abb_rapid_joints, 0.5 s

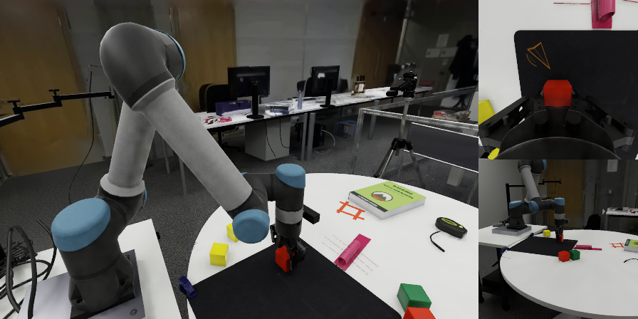R joints -213 -66 122 -146 -90 -36, 489 -154 35, 0 0 -100, 7 -100 0, 46. Camera 117 -572 588, 43 82 -38, 88 -48 -3
MoveAbsJ [-212.7,-65.6,121.7,-146.2,-90.0,-36.5], vmax, fine, tool0;
g_MoveTo 46.3;

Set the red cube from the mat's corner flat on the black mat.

MoveAbsJ [-212.7,-64.6,122.0,-147.5,-90.0,-36.4], vmax, fine, tool0;
g_MoveTo 85.0;
